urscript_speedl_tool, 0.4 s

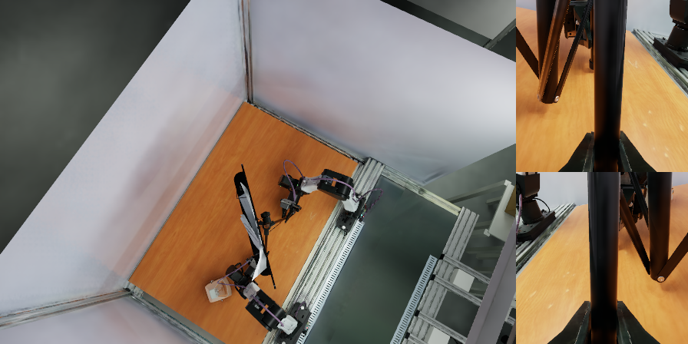R 125 1665 190, -40 13 -91, -88 21 42, 12. L 35 1675 33, 59 13 79, 80 -20 -56, 12. Camera 1734, 0 97 25, 100 0 0

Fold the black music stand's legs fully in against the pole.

speedl(in_tool([-0.003, 0.002, -0.001, 0.00, 0.00, 0.01]), a=5) # right
rq_move(145) # right
speedl(in_tool([-0.001, -0.004, -0.001, 0.01, -0.01, 0.01]), a=5) # left
rq_move(144) # left
